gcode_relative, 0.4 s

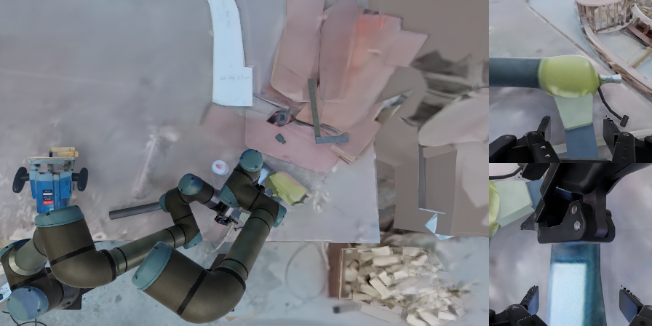R 418 -437 22, -19 3 -98, 65 76 -10, 87. L 297 -406 22, -36 -58 -73, -82 57 -6, 61. Camera 315 -424 1397, 14 0 -99, 1 -100 0

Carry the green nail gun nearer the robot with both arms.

T1 G91 G1 X-0.9 Y0.1 Z0.6 A-0.1 B-0.2 C0.0 S47.6
T2 G91 G1 X0.2 Y-0.4 Z1.1 A-0.1 B0.0 C0.0 S21.7
